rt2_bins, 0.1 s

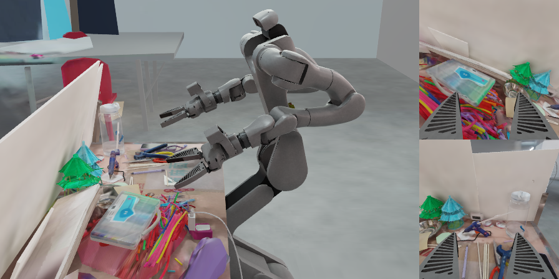R 215 -262 202, 93 -1 -37, -1 -100 -1, 119. L 209 261 188, 92 0 -40, 13 -95 29, 119. Base. Camera 300 1745 845, -13 -93 -34, -99 14 0

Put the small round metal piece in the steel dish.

0 128 128 128 128 128 128 1 128 128 128 128 128 128 2 132 128 128
